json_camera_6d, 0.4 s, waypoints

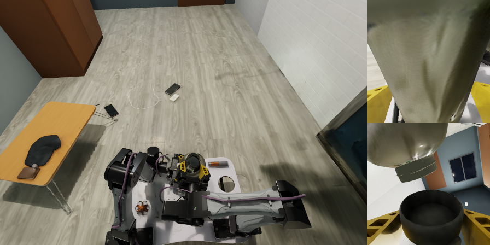R 33 168 664, 2 -71 71, -96 -21 -18, 64. L 12 239 843, 99 14 -7, -15 77 -62, 94. Camera 881, -2 -62 -78
{"right": {"position": [0.033, 0.168, 0.664], "rotation": [-0.279, 0.674, 0.684, -0.960, -0.211, -0.184], "gripper": 0.064}, "left": {"position": [0.012, 0.239, 0.843], "rotation": [0.030, -0.623, -0.782, -0.153, 0.770, -0.619], "gripper": 0.094}}

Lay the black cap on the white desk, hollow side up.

{"right": {"position": [0.034, 0.171, 0.668], "rotation": [-0.929, 0.239, 0.281, -0.368, -0.662, -0.653], "gripper": 0.022}, "left": {"position": [0.012, 0.239, 0.843], "rotation": [0.030, -0.623, -0.782, -0.153, 0.770, -0.619], "gripper": 0.079}}
